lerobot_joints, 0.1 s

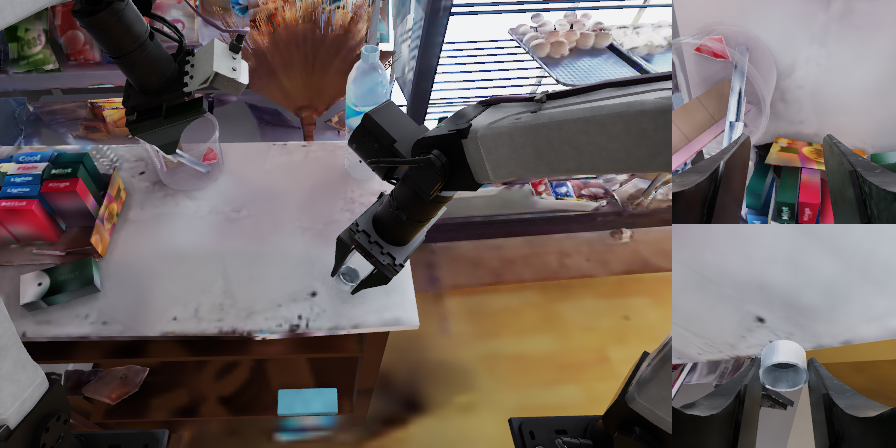R joints 43 100 62 -36 -12 84, 215 -18 52, 6 34 -94, -63 -71 -30, 31. L joints -11 110 103 -71 13 74, 395 227 155, 16 -26 -95, -99 -9 -14, 50. Camera -87 18 546, 62 -3 -78, -3 -100 2
{"right_j1.pos": 42.6, "right_j2.pos": 99.8, "right_j3.pos": 61.7, "right_j4.pos": -35.8, "right_j5.pos": -12.3, "right_j6.pos": 84.2, "right_grip.pos": 36, "left_j1.pos": -10.8, "left_j2.pos": 109.9, "left_j3.pos": 102.9, "left_j4.pos": -70.8, "left_j5.pos": 13.1, "left_j6.pos": 73.6, "left_grip.pos": 57}

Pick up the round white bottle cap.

{"right_j1.pos": 40.8, "right_j2.pos": 95.3, "right_j3.pos": 56.6, "right_j4.pos": -20.9, "right_j5.pos": -22.1, "right_j6.pos": 84.9, "right_grip.pos": 0, "left_j1.pos": -9.6, "left_j2.pos": 104.9, "left_j3.pos": 94.2, "left_j4.pos": -65.4, "left_j5.pos": 29.2, "left_j6.pos": 67.5, "left_grip.pos": 58}
